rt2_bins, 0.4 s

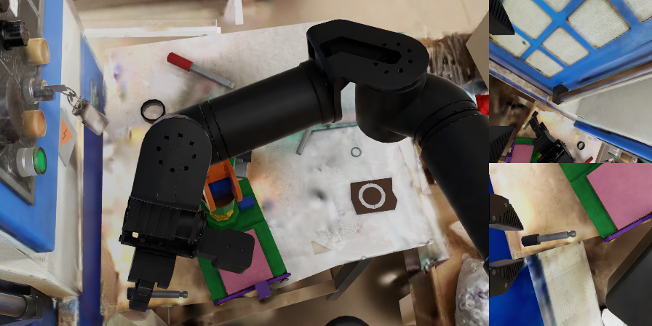R 402 28 95, 11 26 -96, -60 79 15, 39. L 265 234 528, 54 -9 -84, -16 -99 0, 108. Camera 169 35 1039, 26 -26 -93, -71 -71 0

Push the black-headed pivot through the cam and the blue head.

0 135 135 116 118 115 141 161 128 128 128 128 128 128 0
